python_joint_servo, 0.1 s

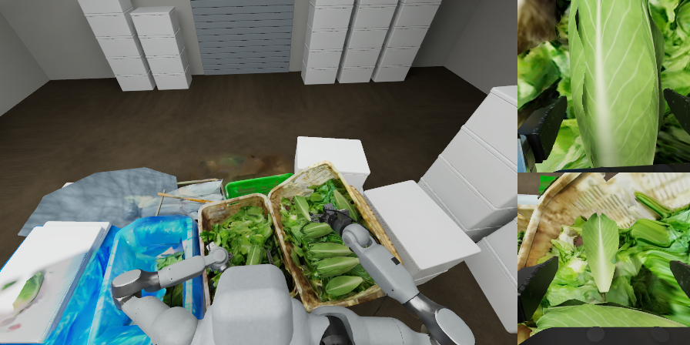R joints -92 6 57 118 90 -34 11, 544 -335 636, 78 21 -59, 26 -97 1, 100. L joints 7 -38 57 -115 -134 -12 -75, 400 193 351, 26 8 -96, 53 -84 7, 86. Camera -78 -18 1616, 68 -1 -73, -4 -100 -2
right.servo_j([-1.603, 0.111, 1.001, 2.053, 1.569, -0.586, 0.196])
right.gripper.move(0.100)
left.servo_j([0.124, -0.667, 0.993, -2.004, -2.337, -0.212, -1.308])
left.gripper.move(0.086)

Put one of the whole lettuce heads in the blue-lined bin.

left.servo_j([0.125, -0.673, 1.008, -1.989, -2.333, -0.213, -1.293])
